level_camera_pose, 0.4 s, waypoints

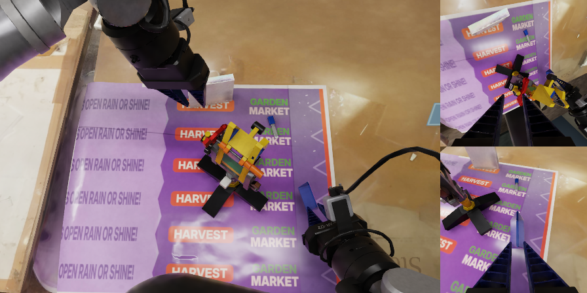R 203 769 141, -23 68 70, 95 1 30, 23. L -48 600 308, 34 94 -7, 91 -35 -21, 33. Camera 862, 0 94 34, 100 0 0
R551692285477568570595501530023 L488650327534594493591465479033

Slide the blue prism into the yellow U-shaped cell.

R543675287461567563585500553000 L493645323527596494594474520034
